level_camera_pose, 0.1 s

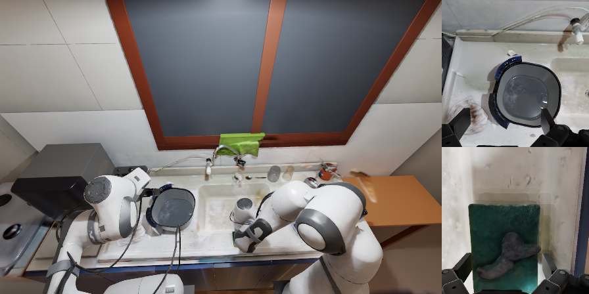R 106 1119 369, 1 99 -10, 4 -10 -99, 88. L -328 730 429, -3 87 49, 100 0 6, 88. Camera 1134, 0 72 70, 100 0 0
R526780342501599490504490401088 L418682357497587549600500506088

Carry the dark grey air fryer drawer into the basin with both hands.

R526774343501600490504490401088 L417687361498589545600501502066
